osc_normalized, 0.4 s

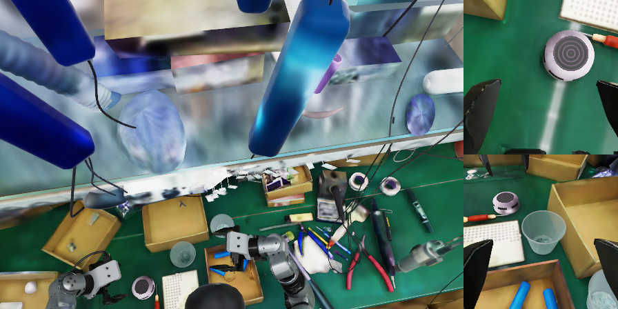R 244 18 144, 11 93 -35, 99 -12 0, 81. L 202 292 79, 16 -52 -84, -96 -29 0, 81. Camera 30 -29 1053, 49 -3 -87, -9 -100 -2

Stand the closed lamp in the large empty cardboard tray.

[0.015, -0.079, 0.032, 0.047, -0.005, -0.031, -1.00, -0.057, -0.013, -0.038, 0.074, 0.018, -0.070, -0.99]
